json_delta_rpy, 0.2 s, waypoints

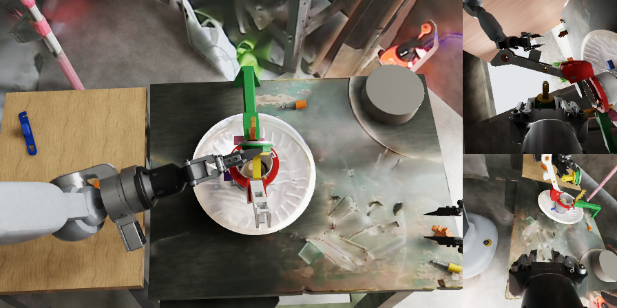R 396 -226 121, 22 61 -76, 95 4 30, 32. L 479 55 164, 34 -93 13, 42 3 -91, 45. Camera 92 60 959, 43 4 -90, 8 -100 0

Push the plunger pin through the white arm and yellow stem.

{"right": {"position": {"x": -12.3, "y": -29.0, "z": -21.8}, "rotation": {"roll": -0.1, "pitch": 4.2, "yaw": -5.2}, "grip": 0.30}, "left": {"position": {"x": -13.1, "y": -2.6, "z": -6.1}, "rotation": {"roll": -0.2, "pitch": 0.1, "yaw": 0.0}, "grip": 0.00}}
